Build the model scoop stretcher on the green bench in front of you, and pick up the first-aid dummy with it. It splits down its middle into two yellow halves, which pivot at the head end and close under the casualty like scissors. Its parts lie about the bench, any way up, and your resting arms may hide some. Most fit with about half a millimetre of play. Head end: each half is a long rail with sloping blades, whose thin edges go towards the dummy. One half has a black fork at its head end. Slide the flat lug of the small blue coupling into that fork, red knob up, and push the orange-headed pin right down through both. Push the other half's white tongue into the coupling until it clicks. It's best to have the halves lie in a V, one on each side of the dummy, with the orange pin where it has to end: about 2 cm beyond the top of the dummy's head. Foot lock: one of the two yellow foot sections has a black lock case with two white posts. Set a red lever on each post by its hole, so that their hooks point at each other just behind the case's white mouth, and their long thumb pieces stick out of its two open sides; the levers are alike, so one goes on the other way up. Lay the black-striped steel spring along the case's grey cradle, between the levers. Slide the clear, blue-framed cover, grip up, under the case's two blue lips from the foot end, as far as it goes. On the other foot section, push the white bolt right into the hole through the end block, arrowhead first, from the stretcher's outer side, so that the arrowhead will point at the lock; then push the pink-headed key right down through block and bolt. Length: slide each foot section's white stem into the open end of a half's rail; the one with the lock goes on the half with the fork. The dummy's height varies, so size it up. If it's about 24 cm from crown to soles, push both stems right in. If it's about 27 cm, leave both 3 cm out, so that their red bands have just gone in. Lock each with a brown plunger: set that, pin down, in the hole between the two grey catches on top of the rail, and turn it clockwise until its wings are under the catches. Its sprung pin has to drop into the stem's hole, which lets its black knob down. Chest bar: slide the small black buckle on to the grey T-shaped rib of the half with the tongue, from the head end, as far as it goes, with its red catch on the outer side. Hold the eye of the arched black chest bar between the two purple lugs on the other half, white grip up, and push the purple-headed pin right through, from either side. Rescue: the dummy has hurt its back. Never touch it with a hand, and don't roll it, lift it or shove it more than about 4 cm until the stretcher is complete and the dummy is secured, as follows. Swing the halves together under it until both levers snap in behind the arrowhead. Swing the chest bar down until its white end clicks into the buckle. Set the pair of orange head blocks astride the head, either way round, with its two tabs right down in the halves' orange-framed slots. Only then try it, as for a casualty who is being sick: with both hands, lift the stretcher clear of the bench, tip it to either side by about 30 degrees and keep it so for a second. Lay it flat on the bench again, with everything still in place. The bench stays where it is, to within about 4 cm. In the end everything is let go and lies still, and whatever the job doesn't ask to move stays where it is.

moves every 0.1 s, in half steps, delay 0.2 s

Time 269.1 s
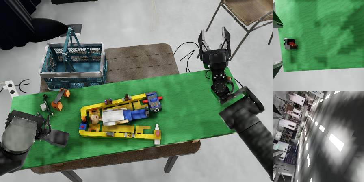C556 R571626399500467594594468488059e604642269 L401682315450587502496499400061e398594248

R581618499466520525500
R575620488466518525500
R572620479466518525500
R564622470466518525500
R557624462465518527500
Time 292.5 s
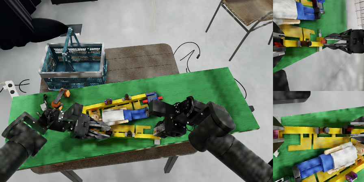C556 R522690331449586502504500600015e599646266 L477688329586550497496500400025e418622257

L496502501
L494502501
L494502501
L494502501
L486496500
L480490501
L469480503
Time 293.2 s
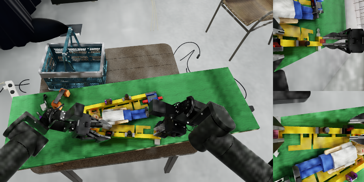C556 R522690331449586502504500600015e599646266 L479688328587550496495500400037e418622257

L465472505
L463464506
L467462507
L477474504
L487490504
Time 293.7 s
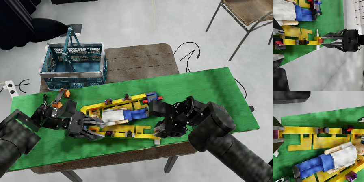C556 R522690331449586502504500600015e599646266 L473682328587550496495500400037e414619255

L491500503
L491500503
L491500503
L493500503
L493500503
L491500503
L491500503
L493500503
L494500501
L496500501
L496500501
L495500503
L495500503
L494500501
L496500501
L496500501
L496500501
L493490507500492502500
L492482515500484502500
L499480530497470504500
